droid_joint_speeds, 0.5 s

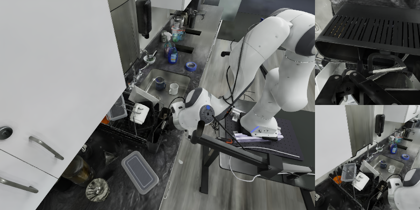R joints 8 15 20 -129 -68 145 89, 554 226 335, 51 -26 -82, 16 97 -20, 78. Camera 479 675 1067, 15 -62 -77, -97 -24 0

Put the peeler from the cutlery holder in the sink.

[0.00, 0.00, 0.00, 0.00, 0.00, 0.00, 0.00, 0.57]
